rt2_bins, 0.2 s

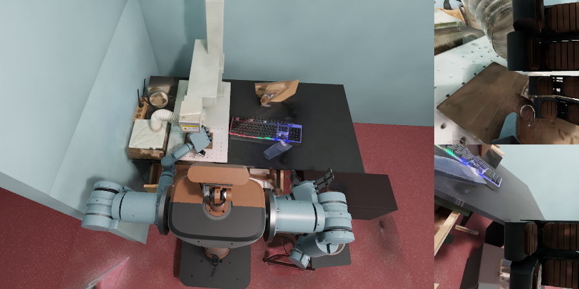R 268 -423 124, 78 -3 -63, 3 100 -1, 145, tips -79 -43 124, -126 -204 92, -101 -217 86, -14 -82 62, 5 -92 53. L 500 130 22, 41 52 -75, 86 -49 14, 15, tips -71 83 99, -70 110 106, -45 113 101, -12 83 61, 8 92 53. Camera -191 -10 1245, 48 3 -88, 5 -100 0

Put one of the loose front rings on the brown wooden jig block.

0 128 128 128 128 128 128 1 128 128 128 128 128 128 128 128 128 128 128 128 128 128 128 128 128 128 129 128 128 207 128 127 129 127 129 129 124 139 134 128 128 128 128 128 128
